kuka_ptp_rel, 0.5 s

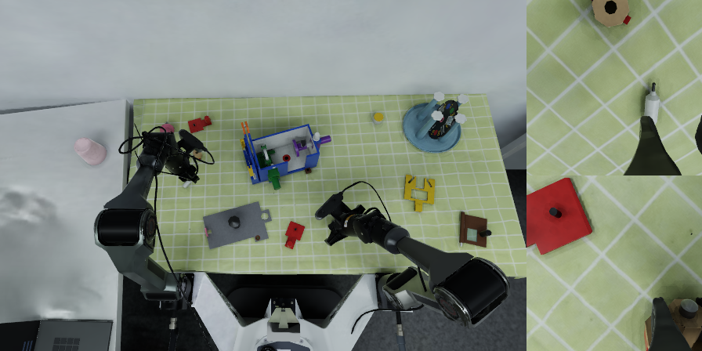R joints 35 80 -23 11 20 -21, 180 -159 32, 20 20 -96, 70 -72 0, 22. L joints -1 102 -67 -2 57 38, 333 289 73, 0 -1 -100, -63 -77 1, 34. Camera -4 -1 999, 33 5 -94, 0 -100 -6

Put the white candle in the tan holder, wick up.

R: GRIP(10.2)
L: PTP_REL {A1 0.70, A2 3.17, A3 2.47, A4 -0.17, A5 -5.58, A6 0.92}
L: GRIP(35.1)
